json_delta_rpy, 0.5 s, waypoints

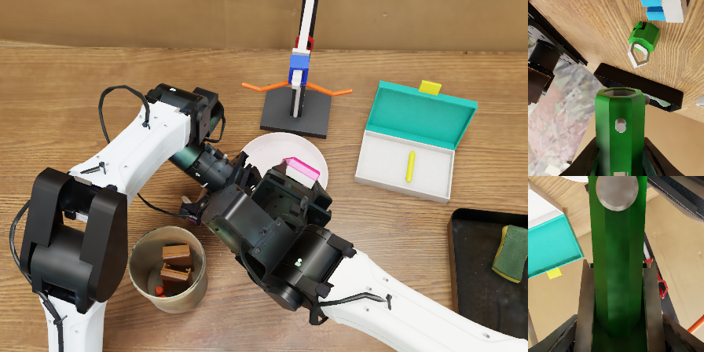R 321 -58 238, 87 -21 -45, 38 87 33, 48. L 301 -13 147, -42 -75 -51, 89 -23 -39, 24. Camera -2 -2 867, 46 -1 -89, 1 -100 1

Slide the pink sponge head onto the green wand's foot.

{"right": {"position": {"x": 4.6, "y": 1.3, "z": -8.9}, "rotation": {"roll": 0.0, "pitch": 0.1, "yaw": -0.2}, "grip": 0.48}, "left": {"position": {"x": -6.7, "y": -5.5, "z": 7.2}, "rotation": {"roll": -2.4, "pitch": -1.5, "yaw": -2.0}, "grip": 0.00}}
